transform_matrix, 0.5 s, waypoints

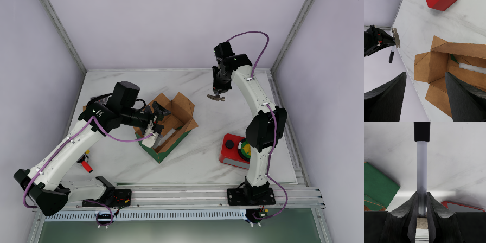R 426 -175 212, 45 5 -89, -8 -99 -9, 14. L 211 47 311, 7 -84 -54, -52 44 -74, 59. Camera -184 -6 960, 51 -1 -86, -1 -100 0
right matrix: 0.892 -0.081 0.445 0.426 -0.113 -0.992 0.048 -0.175 0.438 -0.093 -0.894 0.212; gripper: 0.014
left matrix: -0.852 -0.518 0.070 0.211 -0.334 0.436 -0.836 0.047 0.403 -0.736 -0.544 0.311; gripper: 0.059

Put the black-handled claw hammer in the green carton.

right matrix: 0.888 0.349 0.301 0.312 0.140 -0.827 0.545 -0.108 0.439 -0.441 -0.783 0.299; gripper: 0.000
left matrix: -0.841 -0.533 0.089 0.215 -0.355 0.421 -0.834 0.041 0.407 -0.734 -0.544 0.321; gripper: 0.060
